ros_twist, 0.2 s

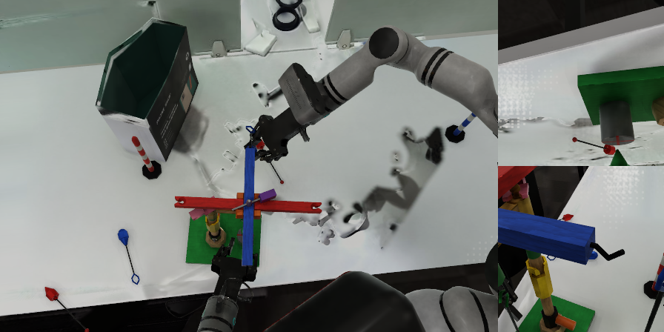R 407 -158 190, 17 70 -70, 97 -23 1, 21. L 277 -36 104, 57 -65 -50, 75 66 0, 34. Camera 124 49 1017, 30 -20 -93, -57 -82 0

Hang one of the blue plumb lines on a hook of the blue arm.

right_twist: {linear: {x: -0.011, y: 0.024, z: 0.011}, angular: {x: 0.07, y: 0.03, z: -0.02}}
right_gripper: {position: 0.000}
left_twist: {linear: {x: 0.000, y: 0.000, z: 0.000}, angular: {x: 0.00, y: 0.00, z: 0.00}}
left_gripper: {position: 0.034}
